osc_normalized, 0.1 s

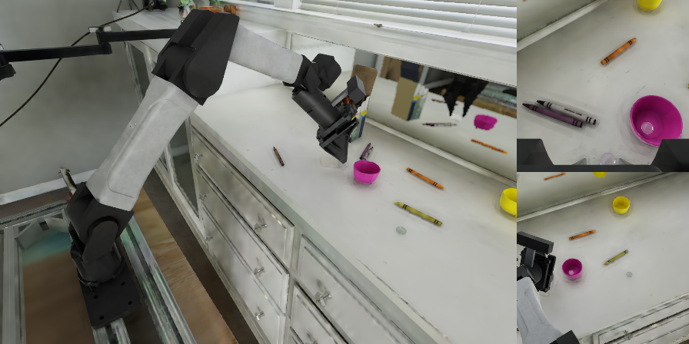R 562 -15 23, 51 -55 -66, -74 -68 0, 36. Camera 30 -409 400, 48 68 -56, 82 -58 0

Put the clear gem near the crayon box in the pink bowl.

[0.002, 0.002, 0.004, -0.001, -0.006, -0.001, 0.01]
